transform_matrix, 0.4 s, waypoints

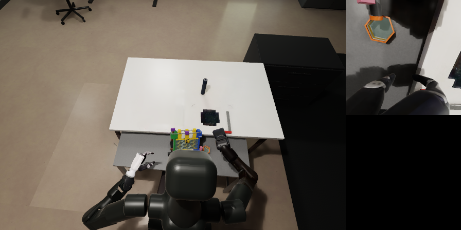R 501 -235 46, 12 -7 -99, 97 21 10, 29, tips -10 86 173, -11 133 186, -17 88 124, -37 96 123, -56 103 119. L 281 184 178, 36 -91 -21, 77 16 62, 45, tips -11 88 166, -12 156 169, 6 108 114, 22 106 114, 43 109 112. Camera -90 49 1281, 53 3 -85, 6 -100 1
right matrix: -0.202 0.973 0.116 0.501 0.975 0.211 -0.066 -0.235 -0.088 0.099 -0.991 0.046; gripper: 0.029; thumb: -0.010 0.086 0.173; index: -0.011 0.133 0.186; middle: -0.017 0.088 0.124; ring: -0.037 0.096 0.123; little: -0.056 0.103 0.119
left matrix: 0.530 0.766 0.365 0.281 0.388 0.164 -0.907 0.184 -0.754 0.622 -0.211 0.178; gripper: 0.045; thumb: -0.011 0.088 0.166; index: -0.012 0.156 0.169; middle: 0.006 0.108 0.114; ring: 0.022 0.106 0.114; little: 0.043 0.109 0.112

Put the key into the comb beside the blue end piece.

right matrix: -0.135 0.990 0.044 0.556 0.837 0.138 -0.530 -0.269 -0.531 -0.035 -0.847 0.046; gripper: 0.035; index: -0.011 0.132 0.186
left matrix: 0.529 0.766 0.365 0.281 0.388 0.165 -0.907 0.184 -0.755 0.622 -0.210 0.178; gripper: 0.050; thumb: -0.010 0.089 0.166; index: -0.012 0.155 0.169
